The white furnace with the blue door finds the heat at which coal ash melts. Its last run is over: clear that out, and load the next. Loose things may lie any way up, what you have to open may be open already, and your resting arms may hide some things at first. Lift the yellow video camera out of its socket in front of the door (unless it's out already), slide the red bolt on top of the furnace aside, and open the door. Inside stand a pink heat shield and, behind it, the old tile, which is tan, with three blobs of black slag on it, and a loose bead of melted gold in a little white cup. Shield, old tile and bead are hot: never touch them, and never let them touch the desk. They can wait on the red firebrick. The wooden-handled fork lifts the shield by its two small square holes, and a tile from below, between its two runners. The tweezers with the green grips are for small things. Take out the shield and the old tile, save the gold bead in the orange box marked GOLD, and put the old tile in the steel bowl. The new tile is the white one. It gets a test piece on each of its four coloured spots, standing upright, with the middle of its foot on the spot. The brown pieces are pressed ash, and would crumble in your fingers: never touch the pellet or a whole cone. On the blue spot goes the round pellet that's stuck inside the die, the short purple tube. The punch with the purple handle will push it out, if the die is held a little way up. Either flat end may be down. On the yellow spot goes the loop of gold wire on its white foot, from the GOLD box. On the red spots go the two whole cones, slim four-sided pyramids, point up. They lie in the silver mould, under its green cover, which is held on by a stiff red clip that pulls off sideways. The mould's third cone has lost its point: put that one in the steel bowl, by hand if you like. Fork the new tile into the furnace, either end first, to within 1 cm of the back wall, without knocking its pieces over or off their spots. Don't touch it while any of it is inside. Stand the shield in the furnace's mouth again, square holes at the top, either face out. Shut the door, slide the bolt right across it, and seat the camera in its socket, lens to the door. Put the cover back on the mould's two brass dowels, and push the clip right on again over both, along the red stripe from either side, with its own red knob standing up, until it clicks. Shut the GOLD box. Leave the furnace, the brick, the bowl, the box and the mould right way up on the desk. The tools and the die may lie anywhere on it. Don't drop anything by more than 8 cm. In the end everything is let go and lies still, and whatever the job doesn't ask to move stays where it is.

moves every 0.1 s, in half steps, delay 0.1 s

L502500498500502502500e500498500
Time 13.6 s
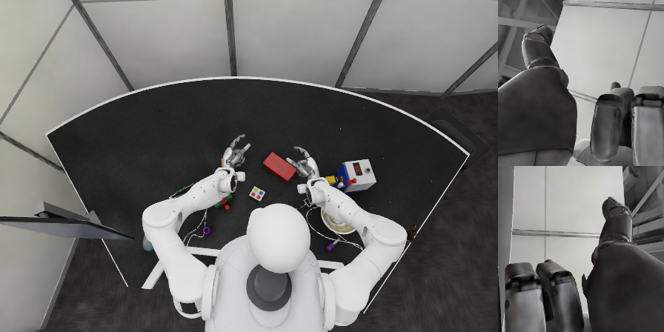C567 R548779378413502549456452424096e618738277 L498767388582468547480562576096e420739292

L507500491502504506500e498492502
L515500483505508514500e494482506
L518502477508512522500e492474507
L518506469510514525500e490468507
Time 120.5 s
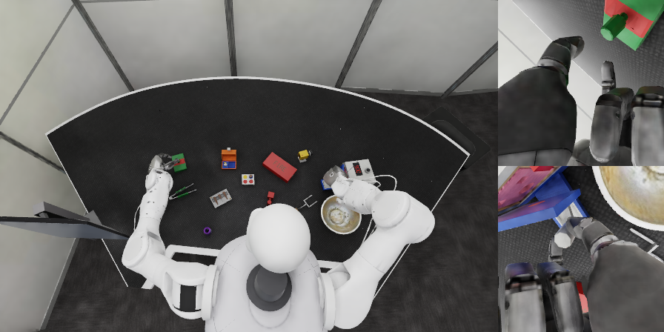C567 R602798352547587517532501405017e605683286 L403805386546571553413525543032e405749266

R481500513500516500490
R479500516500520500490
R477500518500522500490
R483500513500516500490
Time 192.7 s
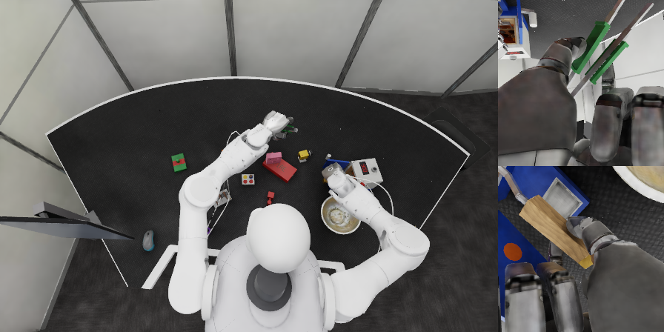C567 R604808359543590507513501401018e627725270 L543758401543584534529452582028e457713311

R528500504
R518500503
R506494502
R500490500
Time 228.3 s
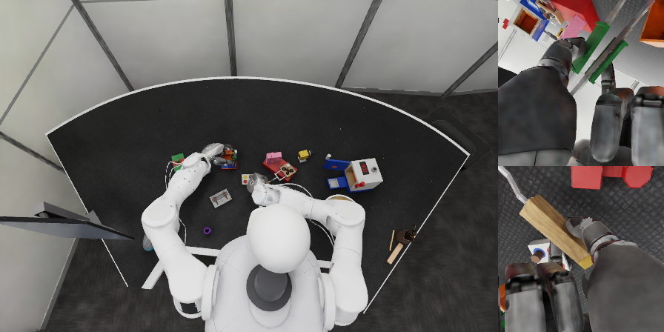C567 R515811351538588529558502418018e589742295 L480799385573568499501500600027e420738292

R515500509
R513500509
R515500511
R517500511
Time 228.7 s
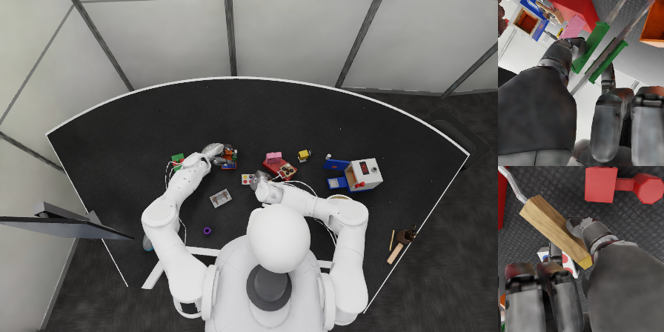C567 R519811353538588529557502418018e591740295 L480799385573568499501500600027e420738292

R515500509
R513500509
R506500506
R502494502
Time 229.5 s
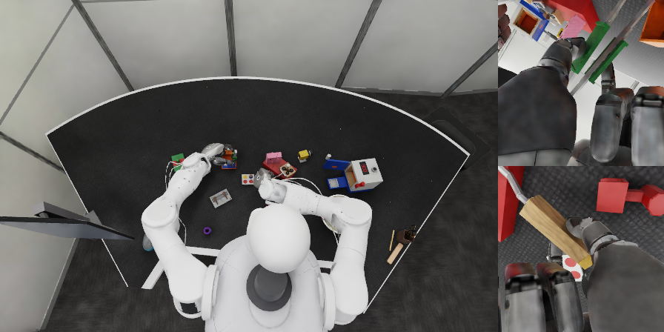C567 R522809355538588529558502418018e593737296 L480799385573568499501500600027e420738292

R500474500
R500476500
R500488500
hold
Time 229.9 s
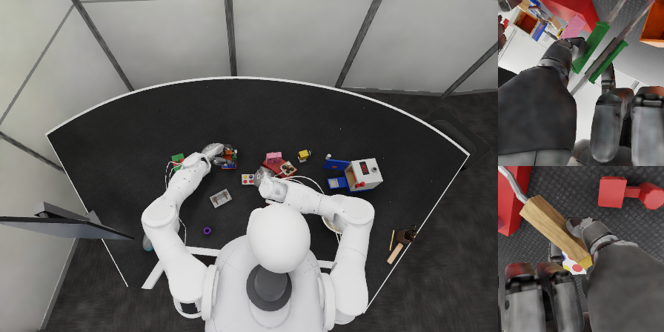C567 R522805355538588529557502418018e594735296 L480799385573568499501500600027e420738292

hold
hold
R500500498e500498500
R496494494498498502490e500486504
R489488491498496502490e499470510
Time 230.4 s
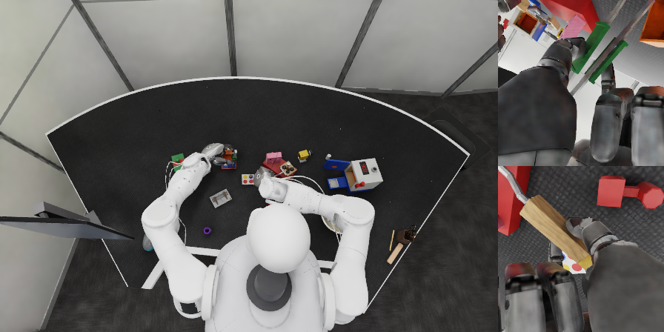C567 R521804355538588528558501418018e594734297 L480799385573568499501500600027e420738292

R487482489498492502490e497454514
R491480485496492500490e497440516
R503480482494494500490e495428514
R515480481492496499490e497416510
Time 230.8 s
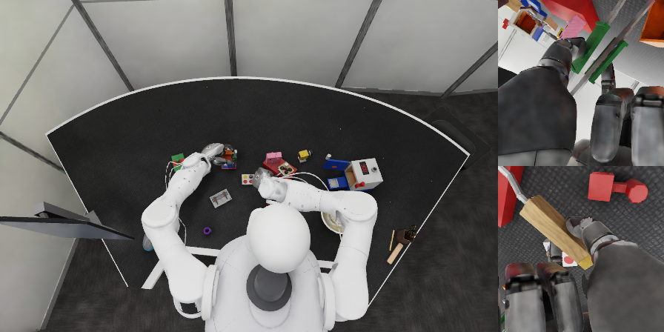C567 R520801352536589527562499421018e594723299 L480799385573568499501500600027e420738292

R533478484492502497490e494408504
R547474487492508497490e496400498
R566470491494516494490e495396488
R582466496496522494490e495396480
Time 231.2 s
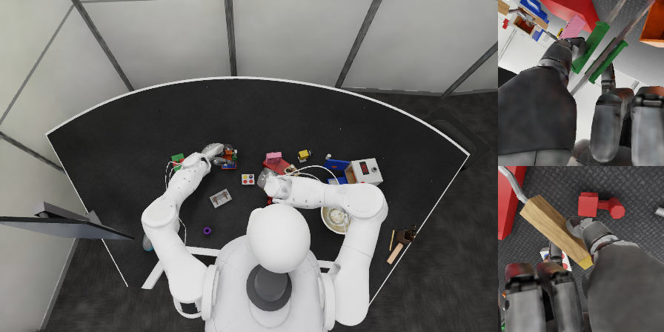C567 R528796348539590520558493419018e593703299 L480799385573568499501500600027e420738292

R594458503498528496490e496396470
R603450507502534498490e495400462
R609444508506540500490e495406454
R609440510508542501490e494416450
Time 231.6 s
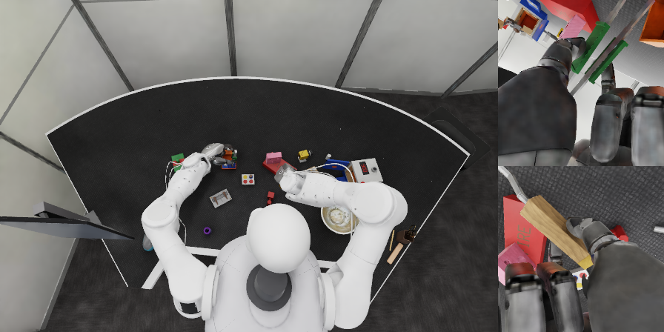C567 R549787348544589509538491408018e592682293 L480799385573568499501500600027e420738292

R603438509510542501490e494426448
R595438505510540503490e494438450
R583442504512536505490e497448452
R566452501512530505490e497460460
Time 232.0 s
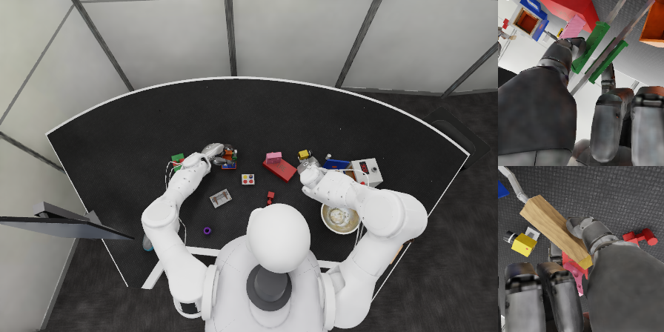C567 R570774349544590502508498400018e591666282 L480799385573568499501500600027e420738292

R550464500510524503490e496472470
R530478500506514502490e497484484
R510492501e500494494
hold
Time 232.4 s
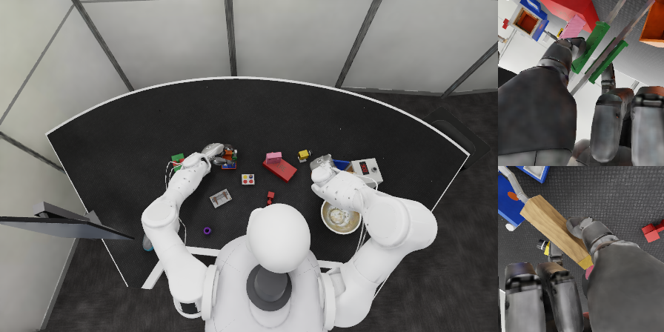C567 R579767349542591501494504400018e590661277 L480799385573568499501500600027e420738292

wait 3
R502504498498504500490e496500502
R502516496496510502490e487504511
R503532492496518504490e475508522
R503546488494526506490e464512529
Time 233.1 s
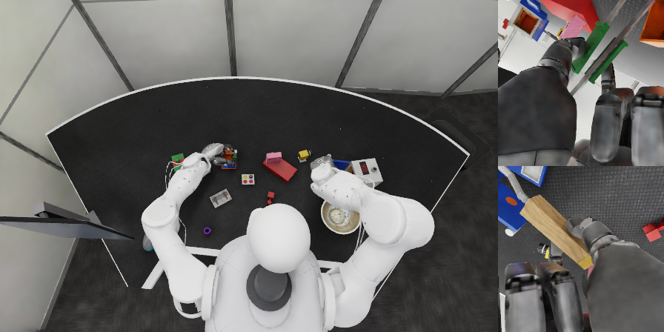C567 R579770349540591497488502401018e588662278 L480799385573568499501500600027e420738292

R505552486494532506490e454516535
R507556485496538506490e447522538
R507558485498540504490e443526538
R507556485500540500490e442530536
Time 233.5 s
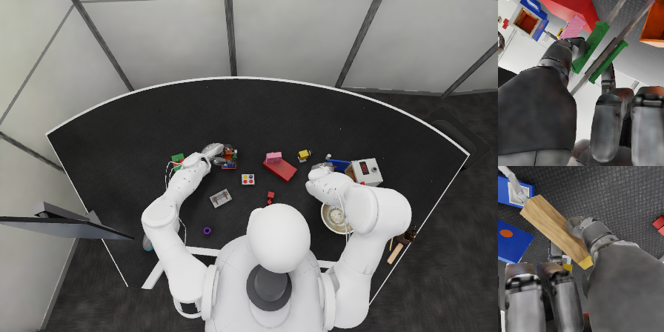C567 R580781345533593484462497407018e578666286 L480799385573568499501500600027e420738292

R507550485502538498490e446532532
R507544487504534498490e450530526
R505536490504528498490e457528521
R503526492504520498490e467522514
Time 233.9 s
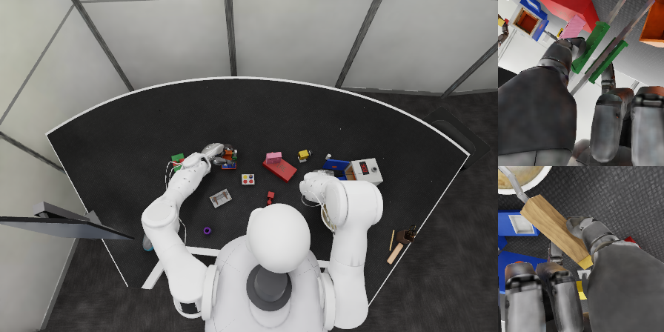C567 R582791342528593477438499421018e567672292 L480799385573568499501500600027e420738292

R502516496502512498490e480512507
R502506498e492506503
hold
hold
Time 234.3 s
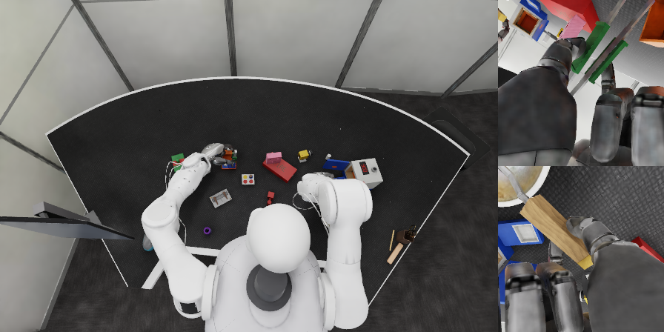C567 R582794342527593476433501426018e564675294 L480799385573568499501500600027e420738292

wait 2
R502510498504500506490
R506522496509500509490
R508528493511500509490
R506516496506500506490
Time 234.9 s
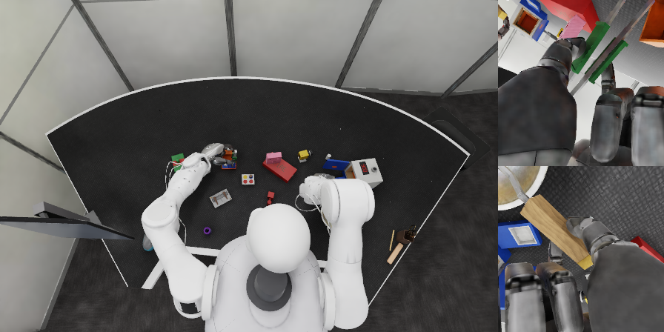C567 R583797341523595480432501426018e566675295 L480799385573568499501500600027e420738292

R506516496504500506490
R506522496509498509490
R508528493509498509490
R504516496504500506490
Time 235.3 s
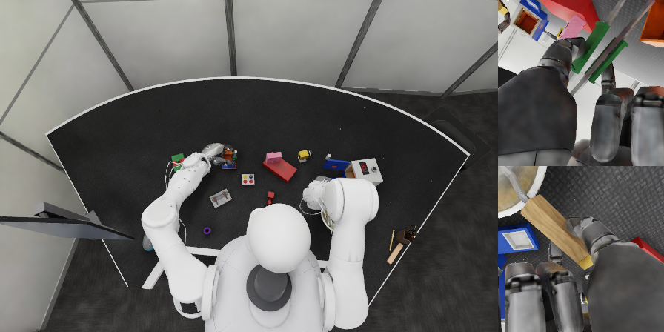C567 R584802340517597486433501426018e570677296 L480799385573568499501500600028e420738292

R506494494507500508490
R509480491513500513490
R512482493511500511490
R512484493511500511490
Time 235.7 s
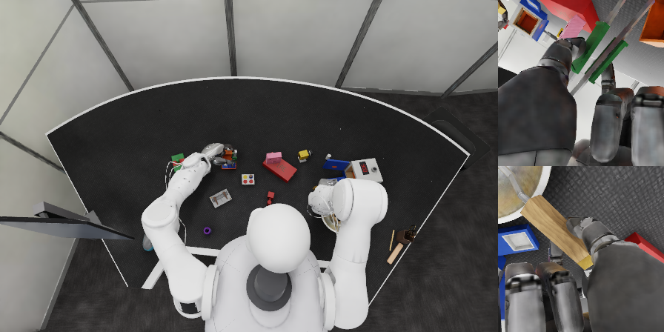C567 R585801338510599492433501426018e575676294 L480799385573568499501500600028e420738292

R511480489513500515490
R509482491511500511490
R509482491511500511490
R511480489513500513490
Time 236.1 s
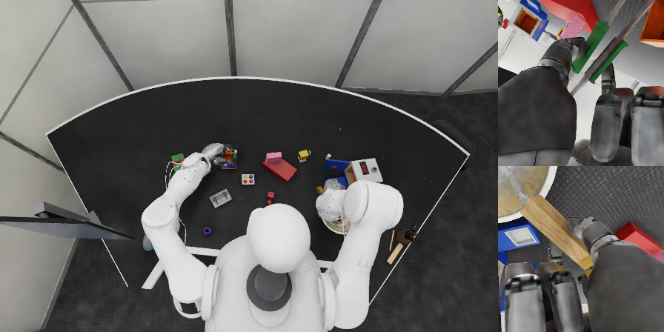C567 R588796336500600502432501426018e584673290 L480799385573568499501500600028e420738292

R513484489511500511490
R513484489511500511490
R513480487513500513490
R511482489511500513490
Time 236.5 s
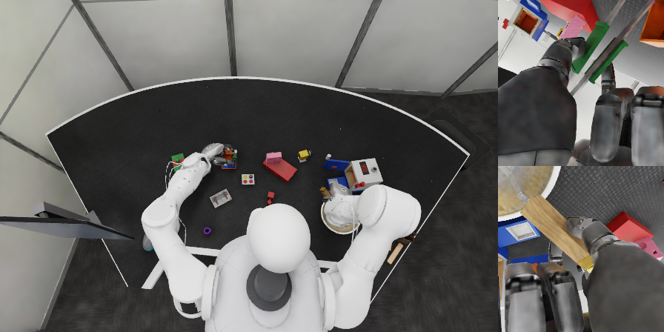C567 R590793334492599509432502427018e591671286 L480799385573568499501500600028e420738292

R513484489511500513490
R515484487513500513490
R515484485513500513490
R515484485513500513490
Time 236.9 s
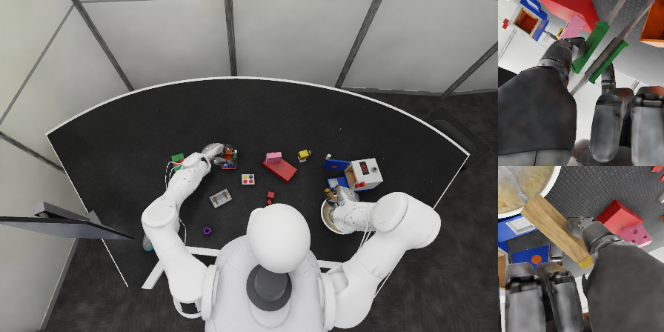C567 R593789331482597518432501427018e600670280 L480799385573568499501500600028e420738292

R509490491507500508490
hold
R492492507
R487484511
